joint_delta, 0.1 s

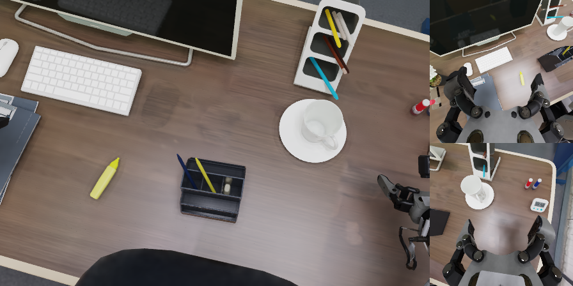R joints -87 -74 112 -117 -57 -25 67, 452 -335 200, 76 24 -60, 28 -96 -3, 121. L joints 101 -53 -144 -120 12 -33 -79, 361 444 356, 76 -32 -57, -39 -92 -1, 121. Camera 190 -4 1034, 27 7 -96, 25 -97 0

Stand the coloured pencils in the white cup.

R500502492494509496511461 L503491510500491487505461
